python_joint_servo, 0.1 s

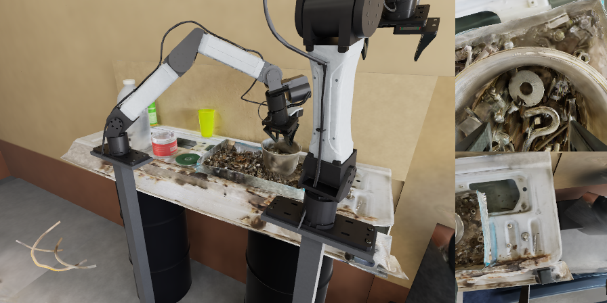R joints -14 76 98 -84 -6 -11, 270 -358 411, 49 -1 -87, -2 -100 0, 98. L joints -55 139 115 -49 -17 -42, 349 -99 124, 40 -6 -91, -18 -98 -1, 51. Camera -448 -387 440, 77 50 -40, 54 -84 0
right.servo_j([-0.236, 1.325, 1.717, -1.466, -0.102, -0.187])
right.gripper.move(0.098)
left.servo_j([-0.955, 2.420, 2.005, -0.857, -0.292, -0.733])
left.gripper.move(0.051)

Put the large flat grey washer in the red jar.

left.servo_j([-0.941, 2.449, 1.977, -0.790, -0.285, -0.718])
